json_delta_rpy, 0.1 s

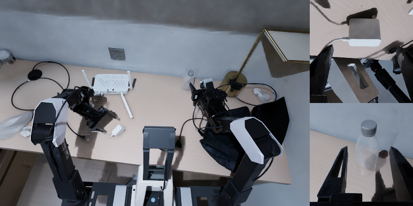R 475 -195 193, 94 28 -21, 28 -96 0, 53. L 299 232 85, -9 -55 -83, 67 -65 35, 79. Camera -40 11 926, 48 -1 -88, 2 -100 2

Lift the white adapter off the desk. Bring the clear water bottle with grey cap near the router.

{"right": {"position": {"x": 16.1, "y": 3.2, "z": -0.7}, "grip": 0.48}, "left": {"position": {"x": -1.8, "y": -8.6, "z": -8.9}, "rotation": {"roll": -0.2, "pitch": 0.2, "yaw": -0.5}, "grip": 0.72}}
